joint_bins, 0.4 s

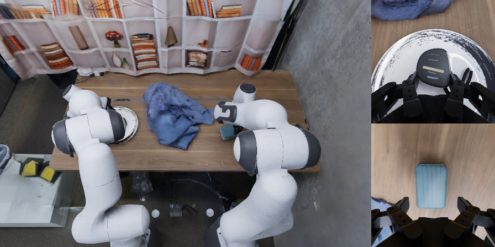R joints 11 11 -13 -135 6 145 26, 513 -271 105, 0 1 -100, -98 -21 0, 85. L joints 6 38 18 -103 -44 118 96, 582 384 46, -1 -50 -87, -100 0 1, 50. Camera -103 13 1193, 50 -2 -86, -2 -100 2

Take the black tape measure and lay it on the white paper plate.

126 141 129 130 132 138 122 254 130 134 125 130 125 132 131 28
